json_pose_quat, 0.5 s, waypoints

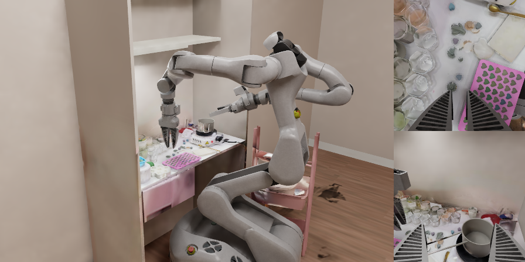R 353 -262 205, 92 -1 -38, -2 -100 -2, 119. L 514 -29 72, 0 -8 -100, -100 3 -1, 26. Camera -301 1666 836, 35 -87 -34, -93 -37 0
{"right": {"position": [0.353, -0.262, 0.205], "rotation": [0.005, -0.831, 0.014, -0.555], "gripper": 0.119}, "left": {"position": [0.514, -0.029, 0.072], "rotation": [0.027, 0.696, -0.717, 0.031], "gripper": 0.026}}

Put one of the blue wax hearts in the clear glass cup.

{"left": {"position": [0.513, -0.055, 0.037], "rotation": [0.025, 0.673, -0.739, 0.024], "gripper": 0.025}}
